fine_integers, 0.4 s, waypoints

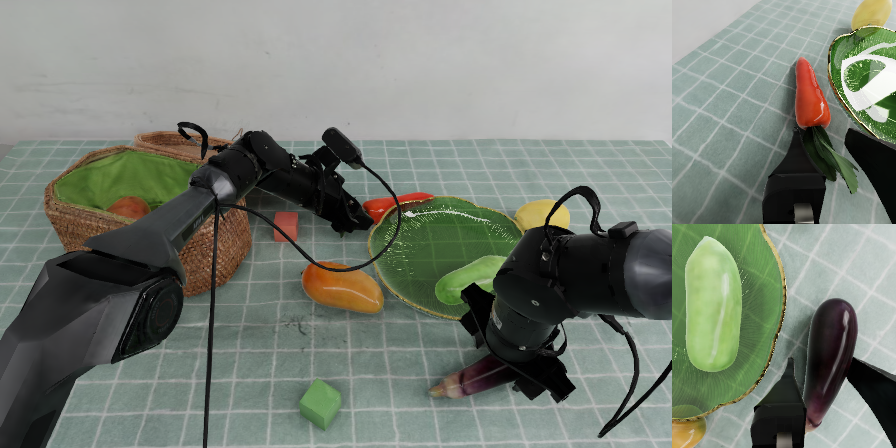R 307 -178 30, 22 -16 -96, -85 -52 -11, 61. L 568 -15 35, 32 -66 -68, -89 -45 2, 50. Camera 16 33 517, 74 -2 -68, -2 -100 1
30662,-17765,2974,26764,-15223,4268,6058,56847,-1503,3506,21685,-13203,9304,5016

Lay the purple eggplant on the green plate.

30879,-18173,2586,26576,-15144,4302,3782,56965,-1458,3178,21821,-13195,9251,4996
